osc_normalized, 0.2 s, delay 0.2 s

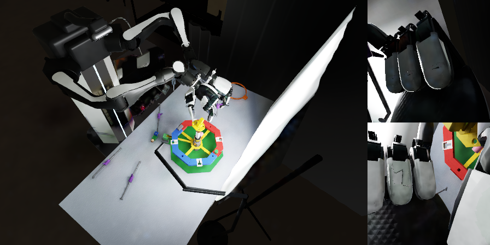R 524 128 303, 31 -66 -68, -75 -61 25, 60, tips 38 110 70, 39 25 76, 23 74 8, 39 72 -5, 53 72 -17. L 506 300 195, 46 -66 -60, 85 52 9, 13, tips 31 -92 69, 31 -52 72, 20 -74 9, 32 -73 -5, 47 -73 -20. Camera 792 -290 1024, -36 40 -84, 74 67 0

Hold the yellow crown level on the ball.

[-0.010, 0.008, -0.049, -0.011, 0.001, 0.006, 0.09, 0.000, 0.000, 0.000, 0.000, 0.006, -0.001, 0.000, 0.000, 0.000, 0.000, 0.000, 0.000, 0.000, 0.000, 0.000, 0.000, 0.000, 0.000, 0.000, 0.000, 0.000, 1.00, 0.000, 0.000, 0.000, 0.000, 0.000, 0.000, 0.000, 0.000, 0.000, 0.000, 0.000, 0.000, 0.000, 0.000, 0.000]
